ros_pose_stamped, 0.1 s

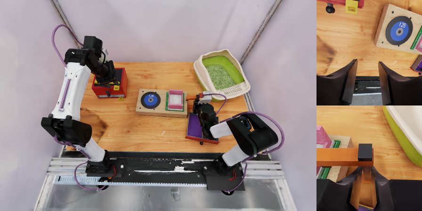R 366 -198 79, 98 7 -20, 7 -100 0, 14. L 347 254 272, 43 -11 -90, 18 -96 20, 39. Camera -115 11 854, 50 2 -86, 2 -100 -2
right_pose: {position: {x: 0.3663, y: -0.1984, z: 0.0791}, orientation: {x: -0.776, y: -0.029, z: -0.630, w: 0.022}}
right_gripper: {position: 0.0137}
left_pose: {position: {x: 0.3471, y: 0.2537, z: 0.2720}, orientation: {x: 0.967, y: 0.112, z: 0.213, w: 0.080}}
left_gripper: {position: 0.0394}

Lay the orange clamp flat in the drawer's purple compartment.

right_pose: {position: {x: 0.3642, y: -0.2115, z: 0.0801}, orientation: {x: -0.774, y: -0.040, z: -0.632, w: 0.028}}
right_gripper: {position: 0.0000}
left_pose: {position: {x: 0.3471, y: 0.2536, z: 0.2722}, orientation: {x: 0.967, y: 0.112, z: 0.213, w: 0.080}}
left_gripper: {position: 0.0404}
